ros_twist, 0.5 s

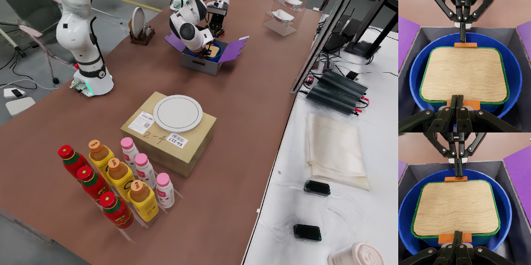R 412 -82 99, -5 71 -70, 100 7 0, 0. L 399 65 99, 8 -71 -70, -99 -11 0, 0. Camera 846 -1122 841, -22 55 -80, 90 44 6

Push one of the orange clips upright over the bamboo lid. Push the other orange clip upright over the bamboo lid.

right_twist: {linear: {x: -0.001, y: 0.002, z: -0.005}, angular: {x: 0.00, y: 0.00, z: 0.00}}
right_gripper: {position: 0.000}
left_twist: {linear: {x: 0.001, y: -0.004, z: -0.003}, angular: {x: 0.00, y: 0.00, z: 0.00}}
left_gripper: {position: 0.000}
